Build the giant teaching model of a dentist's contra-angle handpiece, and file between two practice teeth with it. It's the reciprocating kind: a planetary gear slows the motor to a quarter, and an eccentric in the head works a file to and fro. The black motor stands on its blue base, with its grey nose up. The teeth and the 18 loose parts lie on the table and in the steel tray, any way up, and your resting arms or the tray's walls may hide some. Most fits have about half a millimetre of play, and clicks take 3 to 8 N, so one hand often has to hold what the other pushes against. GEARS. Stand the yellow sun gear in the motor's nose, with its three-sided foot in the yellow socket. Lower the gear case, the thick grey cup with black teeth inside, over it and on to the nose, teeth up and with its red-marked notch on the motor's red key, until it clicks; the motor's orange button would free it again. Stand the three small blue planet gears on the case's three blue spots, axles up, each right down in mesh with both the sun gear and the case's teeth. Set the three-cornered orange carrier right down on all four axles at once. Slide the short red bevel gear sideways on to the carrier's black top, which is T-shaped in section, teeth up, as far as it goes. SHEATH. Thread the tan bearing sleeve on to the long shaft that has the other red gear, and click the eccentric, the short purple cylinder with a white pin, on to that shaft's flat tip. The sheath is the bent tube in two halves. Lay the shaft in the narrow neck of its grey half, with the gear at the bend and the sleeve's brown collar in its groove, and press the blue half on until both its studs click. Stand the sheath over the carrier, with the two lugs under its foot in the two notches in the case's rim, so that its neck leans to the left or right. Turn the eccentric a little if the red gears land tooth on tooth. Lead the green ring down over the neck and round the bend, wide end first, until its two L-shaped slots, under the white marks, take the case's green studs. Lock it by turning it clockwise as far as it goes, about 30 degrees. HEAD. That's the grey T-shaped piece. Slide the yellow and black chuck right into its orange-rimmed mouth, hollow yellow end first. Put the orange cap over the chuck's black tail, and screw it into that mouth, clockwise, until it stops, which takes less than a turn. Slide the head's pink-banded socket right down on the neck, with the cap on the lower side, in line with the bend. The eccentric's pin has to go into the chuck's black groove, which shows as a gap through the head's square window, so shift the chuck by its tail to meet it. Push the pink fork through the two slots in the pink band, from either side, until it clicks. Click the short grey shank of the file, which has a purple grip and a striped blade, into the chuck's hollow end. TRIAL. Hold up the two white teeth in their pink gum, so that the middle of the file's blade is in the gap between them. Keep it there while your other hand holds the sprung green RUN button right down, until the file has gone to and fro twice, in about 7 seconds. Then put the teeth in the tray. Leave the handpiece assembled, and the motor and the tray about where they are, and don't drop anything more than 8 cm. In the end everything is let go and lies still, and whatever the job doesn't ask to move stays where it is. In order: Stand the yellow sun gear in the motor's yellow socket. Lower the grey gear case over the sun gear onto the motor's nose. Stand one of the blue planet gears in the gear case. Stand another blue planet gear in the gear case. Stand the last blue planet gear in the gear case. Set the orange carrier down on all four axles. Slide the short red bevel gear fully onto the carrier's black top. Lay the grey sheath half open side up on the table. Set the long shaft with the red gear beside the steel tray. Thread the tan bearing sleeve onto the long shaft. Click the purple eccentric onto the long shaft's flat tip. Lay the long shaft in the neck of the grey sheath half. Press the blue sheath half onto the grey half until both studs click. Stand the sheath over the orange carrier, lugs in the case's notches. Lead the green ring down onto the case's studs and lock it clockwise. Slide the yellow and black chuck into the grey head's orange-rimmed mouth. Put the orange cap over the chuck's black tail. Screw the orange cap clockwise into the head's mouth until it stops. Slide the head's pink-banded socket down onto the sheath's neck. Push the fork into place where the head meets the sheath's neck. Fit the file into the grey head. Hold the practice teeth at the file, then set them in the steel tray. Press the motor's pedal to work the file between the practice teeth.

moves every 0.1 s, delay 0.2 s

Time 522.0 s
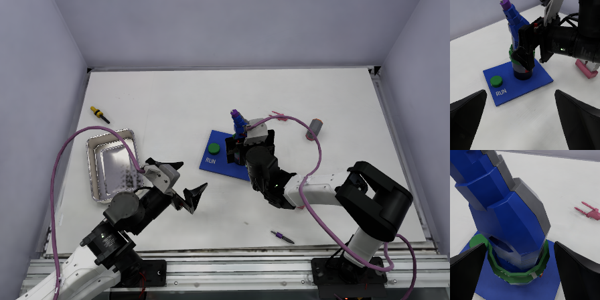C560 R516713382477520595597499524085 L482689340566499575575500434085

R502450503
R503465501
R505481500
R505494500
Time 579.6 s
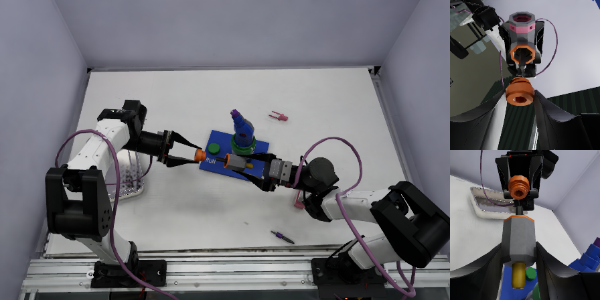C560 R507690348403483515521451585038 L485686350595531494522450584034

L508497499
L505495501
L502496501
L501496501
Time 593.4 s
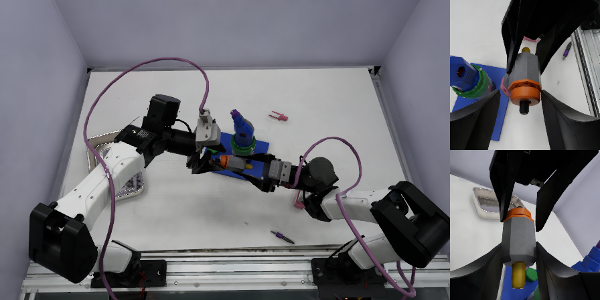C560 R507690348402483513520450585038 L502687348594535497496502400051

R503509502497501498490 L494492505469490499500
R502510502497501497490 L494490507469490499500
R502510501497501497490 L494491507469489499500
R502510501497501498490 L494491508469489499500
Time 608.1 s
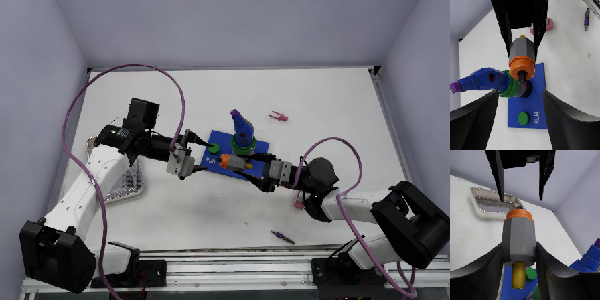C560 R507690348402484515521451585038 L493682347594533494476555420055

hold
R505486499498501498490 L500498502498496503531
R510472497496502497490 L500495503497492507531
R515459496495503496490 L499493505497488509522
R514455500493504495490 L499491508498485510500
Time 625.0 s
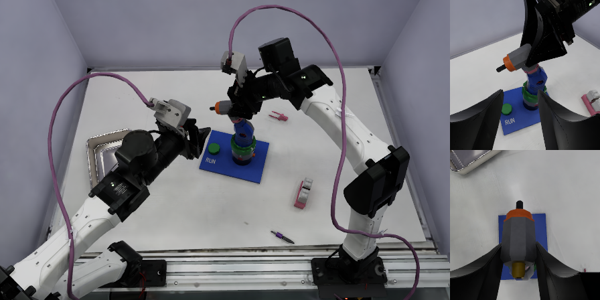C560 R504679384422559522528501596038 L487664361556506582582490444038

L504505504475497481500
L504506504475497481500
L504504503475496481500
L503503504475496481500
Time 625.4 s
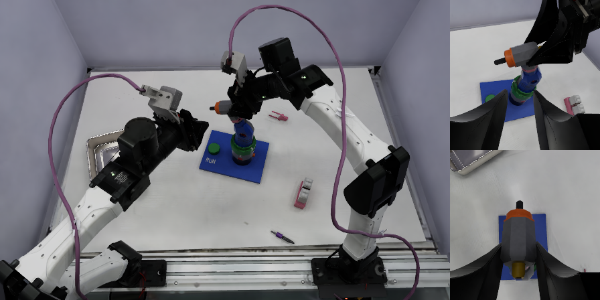C560 R504679384422559522527501596038 L487666364554515583582467453032

L503503504476495481500
L503503504476495481500
L503504504476495481500
L503503504476494481500
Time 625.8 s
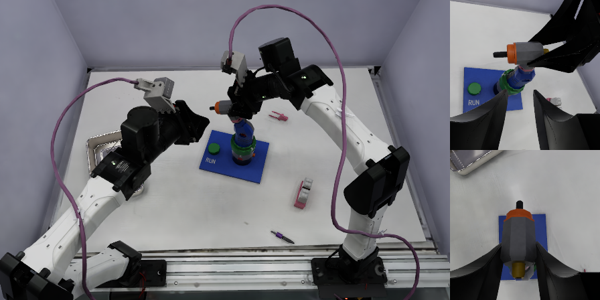C560 R504679384422559522527501596038 L487668367551524583577445468032

L503502503476494480500
L503502503476493480500
L503502503476493480500
L503502504476492481500
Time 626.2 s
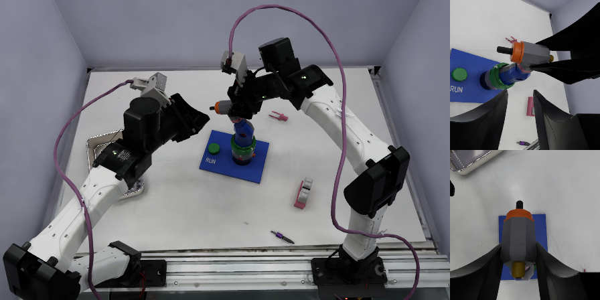C560 R504679384422559522527501596038 L487670370549533580569429487032

L503502504477492481500
L503502504477491481500
L503502503477491481500
L503502504477490481500
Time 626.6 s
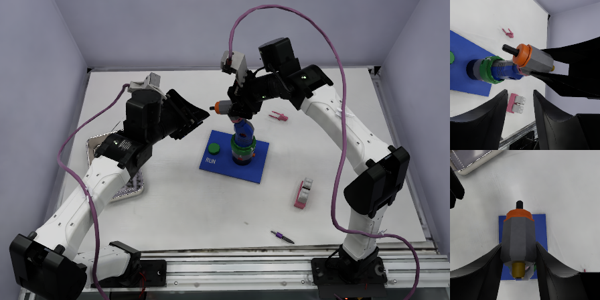C560 R504679384422559522527501596038 L487673373548541577556418509032

L502501504477490481500
L502501504477489482500
L502501504477489482500
L502501504477489482500
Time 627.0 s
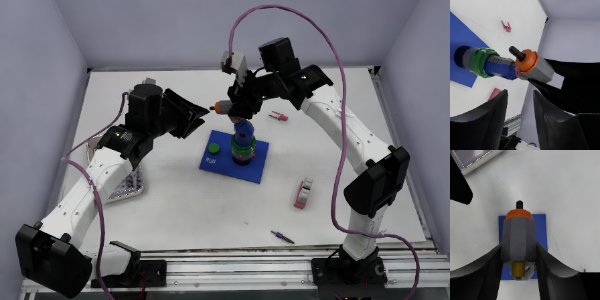C560 R504679384422559522527501596038 L487675375547549574540414531032

L502502504476489482500
L501503504476488482500
L502502503477489483500
L502502502479489485500
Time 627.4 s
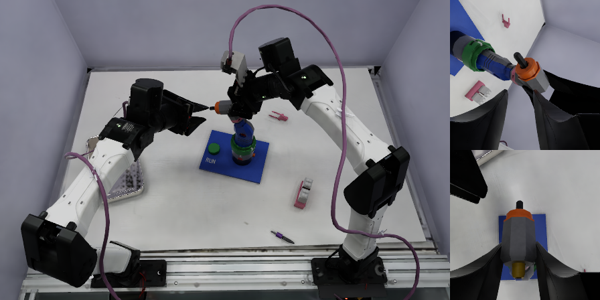C560 R504679384422559522527501596038 L486676378547555569523417551032

L502501501481490487500
L502500501483491488500
L501500500486493490500
L501500500487494491500
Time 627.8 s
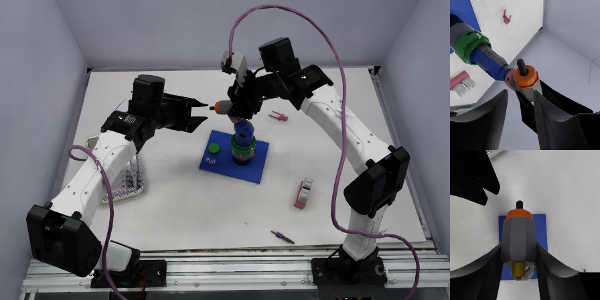C560 R504679384422559522527501596038 L487678380547561564506426567032

L501499499489495492500
L502498499490495493500
L503499500492497494500
L505501500494498496500
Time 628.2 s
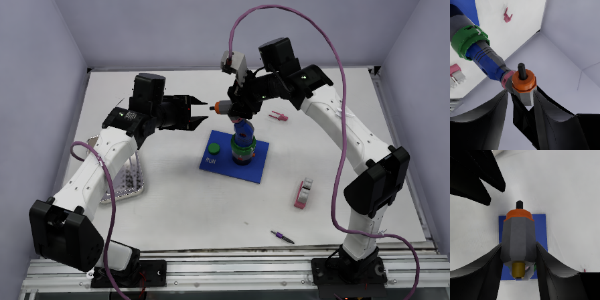C560 R504679384422559522527501596038 L487679381547564561497432573032

L507502501496500497500
L508503502497500498500
L507501502498500498500
L506499501
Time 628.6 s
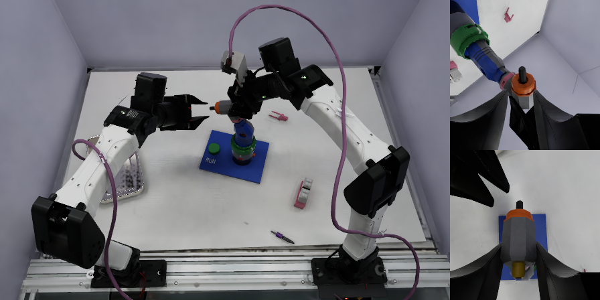C560 R504679384422559522527501596038 L487680382547565559493436576032

L506496500
L505495500
L505496499
L505496499
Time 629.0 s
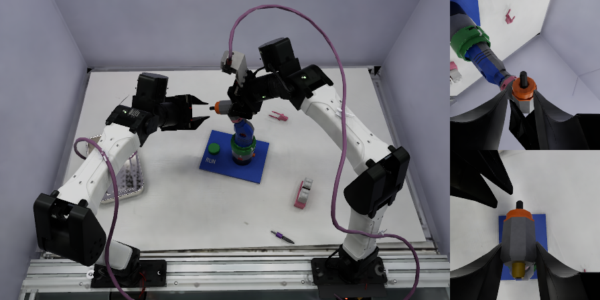C560 R504679384422559522527501596038 L487681382547566559493437577032

L505496499
L505496499
L504496499
L502497499
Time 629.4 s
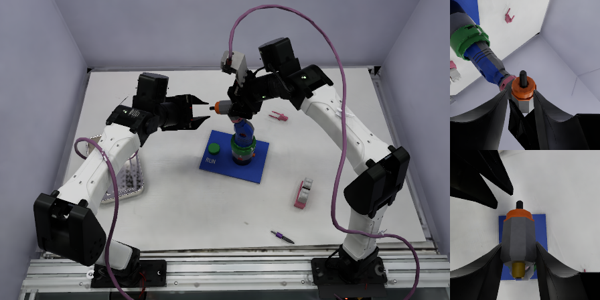C560 R504679384422559522527501596038 L488681382547566559492437577032

hold
hold
L503504503
L506507506
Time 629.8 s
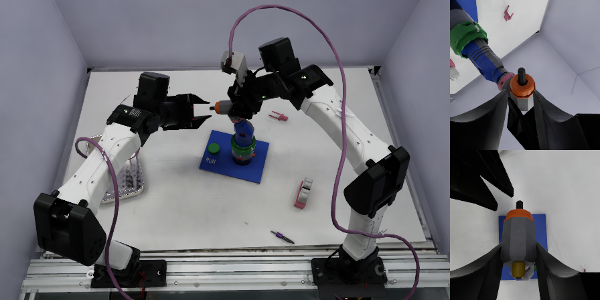C560 R504679384422559522527501596038 L488680382548565559492437577032

L507510509
L506508508
L504506507
L504505506
L504505507
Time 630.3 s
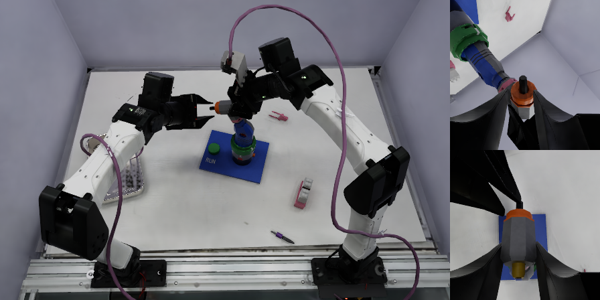C560 R504679384422559522527501596038 L490683384549566558492438578032

L503506506
L502507506
L502506506
L501505505
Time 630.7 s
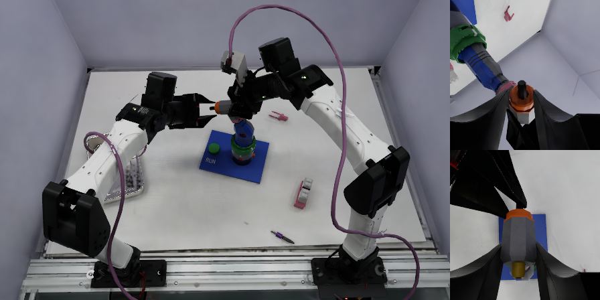C560 R504679384422559522527501596038 L492684386549565558492437578032

L500505504
L498504503
L498503502
L498503502
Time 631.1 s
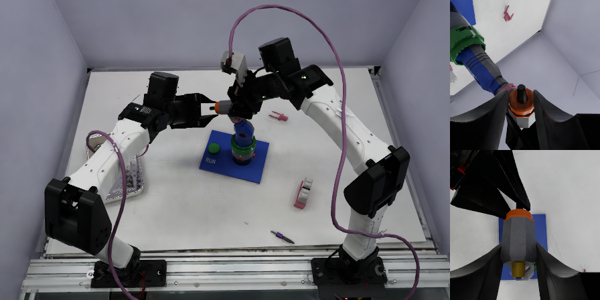C560 R504679384422559522527501596038 L493684386550565558492437577032

L498504502
L498504502
L498503501
L499504500
L499504500
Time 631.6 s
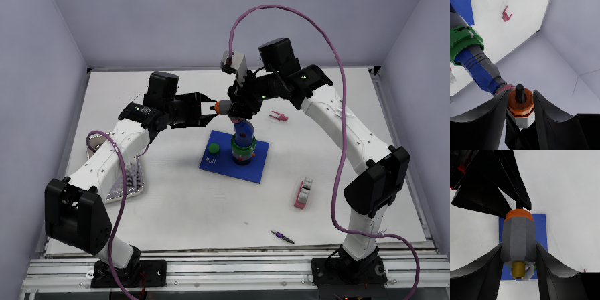C560 R504679384422559522527501596038 L493684387549564558492437577032

L499504499
L499504499
L500503499
L500503499
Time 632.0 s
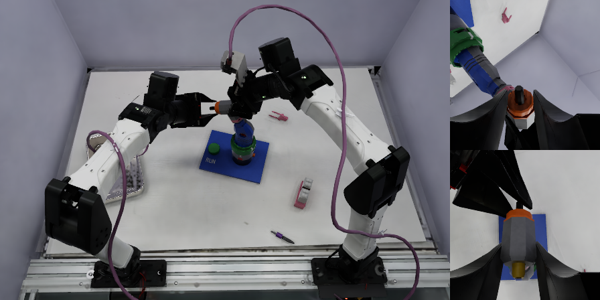C560 R504679384422559522527501596038 L493684387549565559492436577032

L499503499
L499503499
L500503499
L500502499
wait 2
L498500500
L496500500
L496500500500500500468
L496500500500500500468
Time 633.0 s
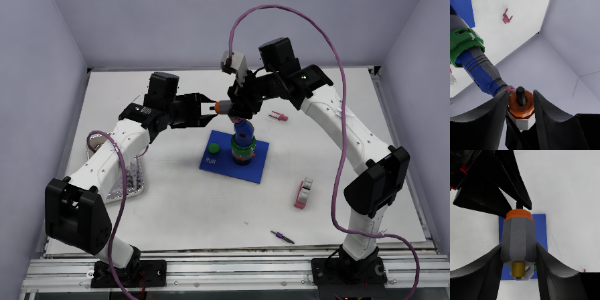C560 R504679384422559522527501596038 L493685387549565559492437577032

L496500500500500500480
L496500500499500500492
L495500500499500500492
L496500500500500500492
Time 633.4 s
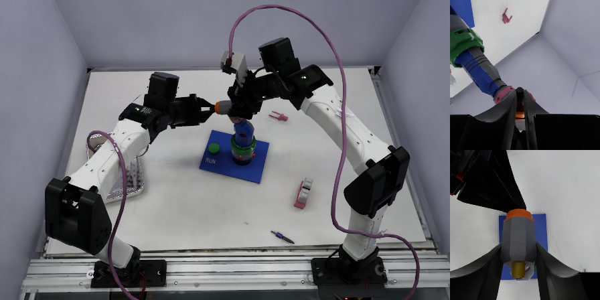C560 R504679384422559522527501596038 L493685387549565559491437577009

L497500499
L498500499
L498500499
L498500499
L498500499
L498500499
L498500499
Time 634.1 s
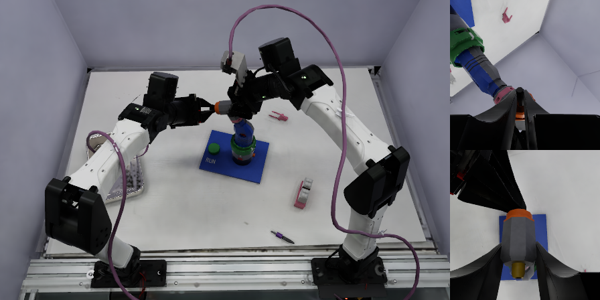C560 R503679384422558521527501596038 L492685387549565558491437577009

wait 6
L500500499
L502500498
L502500498
L502500498
L502500498
L502500498
L502500498
L502500498
hold
L501500499499500501523
L501500499499500501523
L501500500499500500521
